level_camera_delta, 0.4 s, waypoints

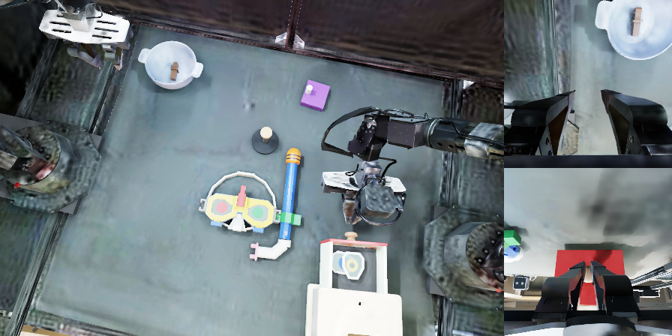R 209 667 78, -7 70 -71, 100 1 -9, 5. L -289 579 382, 0 100 1, 99 0 -14, 30. Camera 727, 1 96 27, 100 -1 0

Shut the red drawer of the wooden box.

R496499445500499500499 L500500500500500500501
